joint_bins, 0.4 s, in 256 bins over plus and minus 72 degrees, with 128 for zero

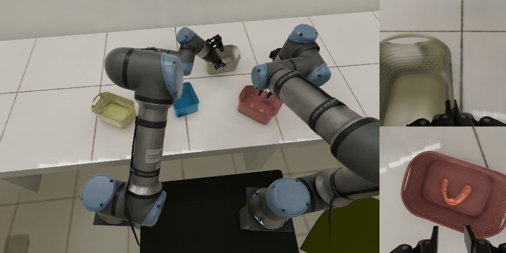R joints -76 -84 -120 -62 96 27, 441 -300 176, 2 12 -99, -24 -96 -12, 35. L joints -102 -136 -82 -28 54 58, 716 -147 71, 20 -64 -74, -97 -23 -7, 3. Camera -160 -6 940, 49 3 -87, 3 -100 -1

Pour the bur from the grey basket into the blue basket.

128 128 128 128 128 128 101 127 146 120 119 137 111 2
